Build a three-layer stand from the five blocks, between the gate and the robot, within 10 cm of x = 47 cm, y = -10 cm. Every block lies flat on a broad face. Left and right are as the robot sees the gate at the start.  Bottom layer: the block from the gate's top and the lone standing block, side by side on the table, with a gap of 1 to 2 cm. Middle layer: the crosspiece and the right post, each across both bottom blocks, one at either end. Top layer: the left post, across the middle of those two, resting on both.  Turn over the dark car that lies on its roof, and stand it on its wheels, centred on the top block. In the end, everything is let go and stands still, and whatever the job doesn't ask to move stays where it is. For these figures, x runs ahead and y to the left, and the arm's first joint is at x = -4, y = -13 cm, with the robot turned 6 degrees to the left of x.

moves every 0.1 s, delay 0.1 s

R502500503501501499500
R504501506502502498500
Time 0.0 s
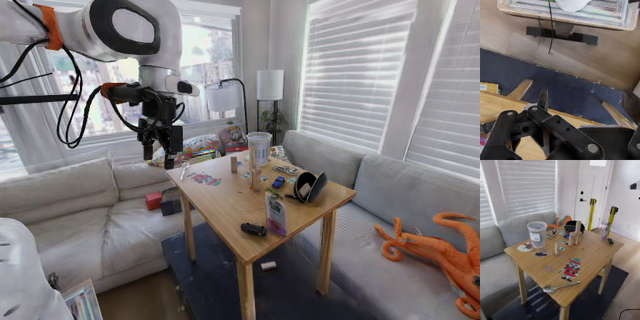C522 R448553366486598484421499561088e378495289

R511502514504504494500
R516503522506507491500
R522504530508510487493
R526505535510512484493
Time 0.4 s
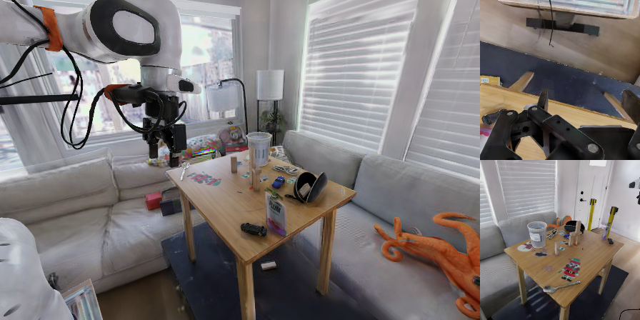C522 R451553370491599489423500563088e378495289

R520505526507509487495
R522505525508510487500
R526505527509511485500
R522503520507509487500
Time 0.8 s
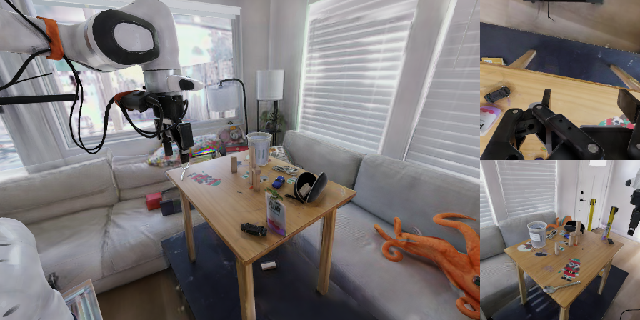C522 R457554380503600499429503570081e377495290

R524504521507510486493
R527503525508512484493
R523503519506510487495
R524504522507510486500
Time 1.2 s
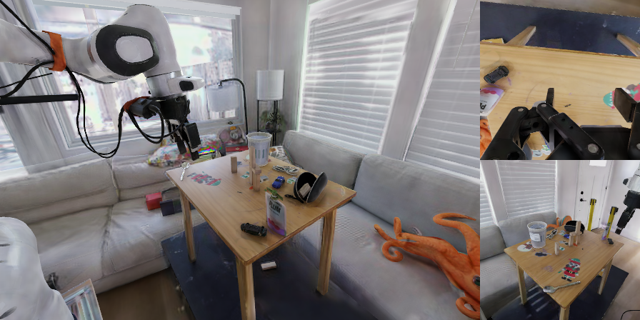C522 R463555389516598507436505577074e376495291

R528504526508511484500
R524503520506509487500
R525504522506510486493
R529504527508511485493
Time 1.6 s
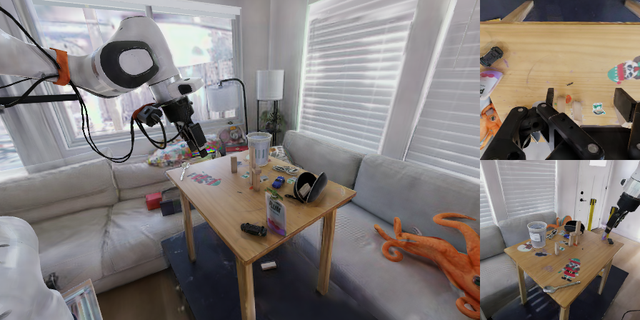C522 R469556397529595513444506583074e375495294

R525503521506509488495
R526504524507510487500
R529503527508511485500
R524502521507509487500
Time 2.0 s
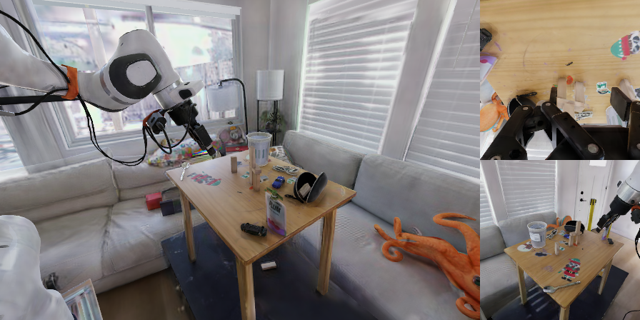C522 R475557405543589518453505588067e375494298

R523504521507509488491
R523503520507509489491
R523501520506508489493
R519501516505507491500
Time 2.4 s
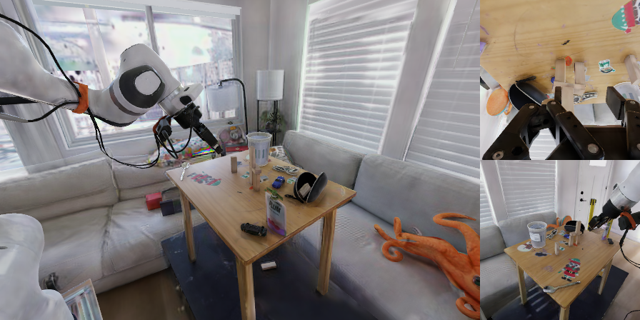C522 R481558412554582520461504592058e376493304

R516501514504506492500
R515499512504505493500
R514498511504504493500
R514497510503504494500
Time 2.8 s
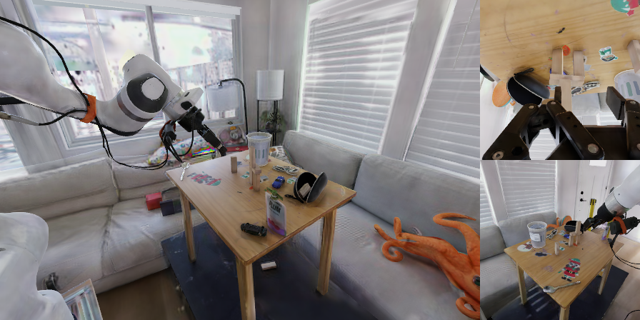C522 R484559417561577521466502594058e376493309

R513498509503504495500
R511497508502503495500
R511497509502503495500
R512496510502503495500
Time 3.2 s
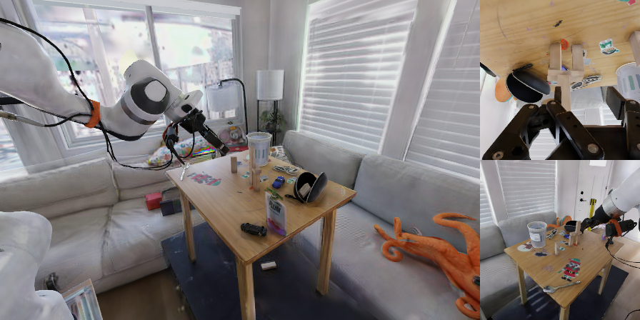C522 R486560419565574521469501595058e376493311

R511496508502502496500
R509496506502501497500
R508496504
R507495503
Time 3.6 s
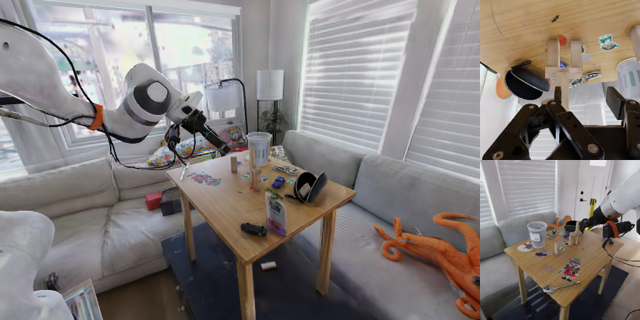C522 R488560420567572521470500595058e377493313

R506496502
R506496502
R505497502
R503498502
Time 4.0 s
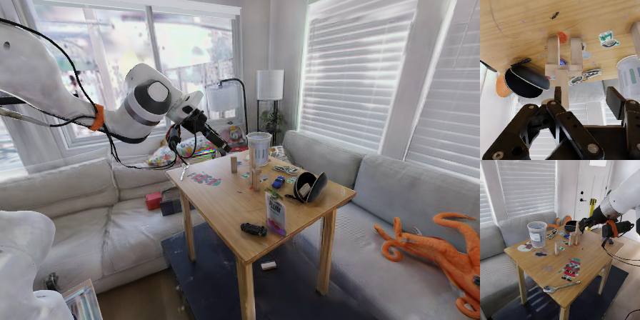C522 R489559421567571521470500595058e377493314

R502499501
hold
hold
hold
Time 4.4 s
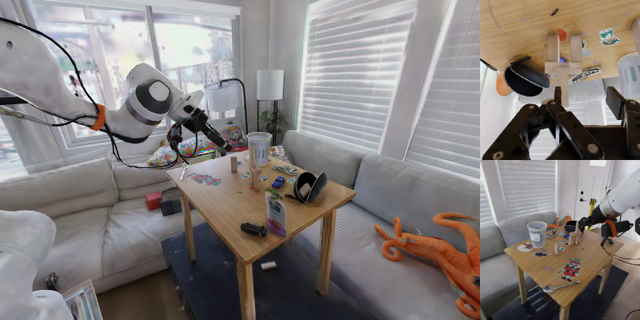C522 R489559421568570521471500596058e377492314

hold
R504499499
R509499498500501500500
R522498496500502499500
R533498495500502498500
R528500497
R528504499501501499500
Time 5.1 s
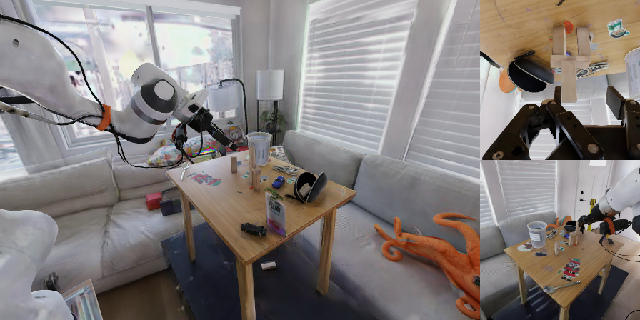C522 R495558419570569520472501596058e379492316

R524507502
R523508502501501499500
R516506502
R512507504
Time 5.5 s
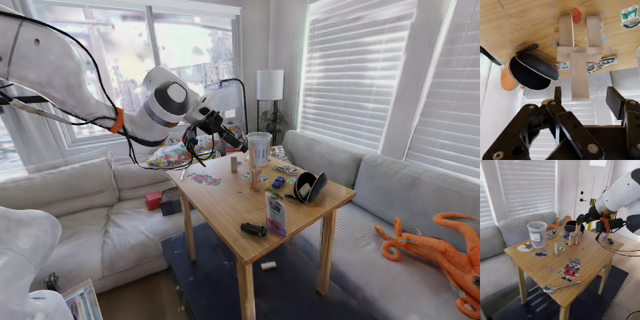C522 R503559419571568519473500596058e384491318

R509507504
R508508504
R507508503
R507508503
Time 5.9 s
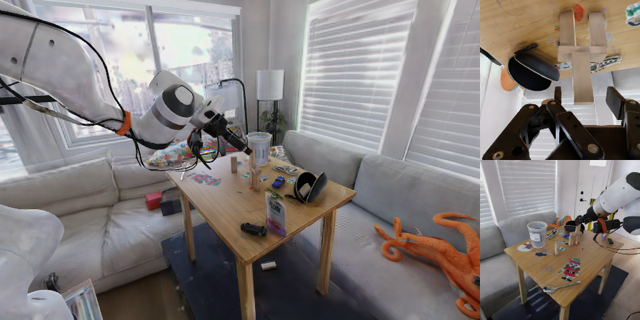C522 R506562419571568519474500596058e388491320

R505506503
R505505503
R505505503
R504504502
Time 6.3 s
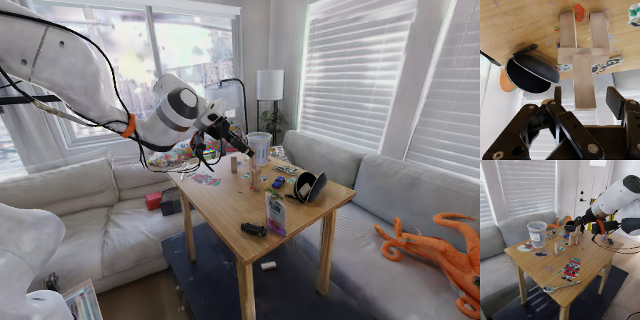C522 R508564420571568519474500596058e390491321

R502503502
R501501501
hold
hold
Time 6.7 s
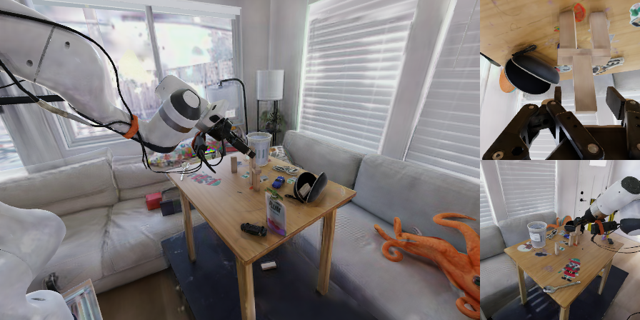C522 R509565420571568519474500596058e392491322

hold
R499500500500500500460
R499500500500500500460
R500500500500500500460
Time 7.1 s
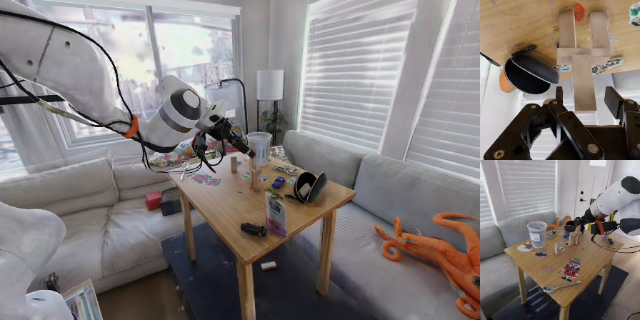C522 R509565420571568520474500596050e392491322

R500500500500500500460
R500500500500500500465
R500500500500500500475
R500500500500500500476
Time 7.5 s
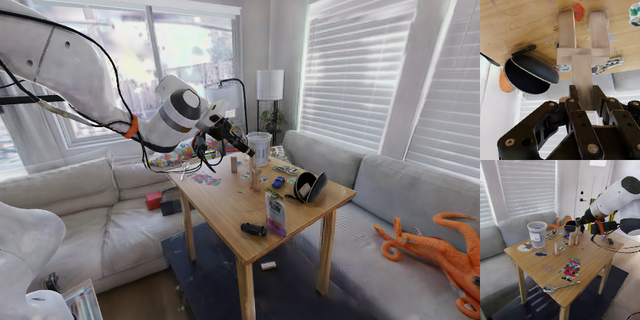C522 R509565420571568520474500596025e392491322

R500500500500500500476
R499497499
R497495499
R494491497499500501490
R490487495499501503490
R486489490498501508490
R483492485496501513490
